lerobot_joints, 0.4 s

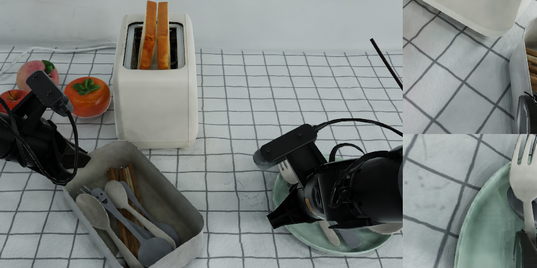R joints 32 112 -57 -72 24 72, 404 -141 26, 60 -8 -80, 33 -88 33, 7. L joints 3 115 -69 -65 39 104, 452 199 56, 41 -53 -74, -79 -62 1, 2. Camera 12 30 520, 73 -2 -68, -1 -100 2
{"right_j1.pos": 32.0, "right_j2.pos": 111.5, "right_j3.pos": -57.3, "right_j4.pos": -71.7, "right_j5.pos": 24.2, "right_j6.pos": 71.7, "right_grip.pos": 7, "left_j1.pos": 3.5, "left_j2.pos": 115.1, "left_j3.pos": -69.0, "left_j4.pos": -65.0, "left_j5.pos": 39.1, "left_j6.pos": 104.1, "left_grip.pos": 2}

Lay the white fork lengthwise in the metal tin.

{"right_j1.pos": 32.0, "right_j2.pos": 108.7, "right_j3.pos": -58.4, "right_j4.pos": -63.9, "right_j5.pos": 25.8, "right_j6.pos": 62.9, "right_grip.pos": 0, "left_j1.pos": 3.5, "left_j2.pos": 115.1, "left_j3.pos": -69.0, "left_j4.pos": -65.0, "left_j5.pos": 39.1, "left_j6.pos": 104.1, "left_grip.pos": 0}
